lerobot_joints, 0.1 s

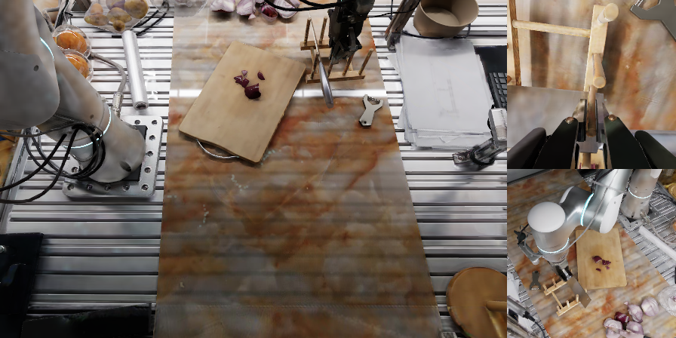R joints 22 -26 11 110 -5 45 22, 551 215 115, 1 1 -100, 22 -98 0, 10. Camera 360 -315 723, -1 36 -93, 100 1 -1
{"j1.pos": 21.6, "j2.pos": -25.8, "j3.pos": 10.5, "j4.pos": 109.6, "j5.pos": -5.4, "j6.pos": 45.5, "j7.pos": 22.0, "grip.pos": 10}

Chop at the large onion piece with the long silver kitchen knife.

{"j1.pos": 22.0, "j2.pos": -28.0, "j3.pos": 9.9, "j4.pos": 110.1, "j5.pos": -6.0, "j6.pos": 47.7, "j7.pos": 22.3, "grip.pos": 0}
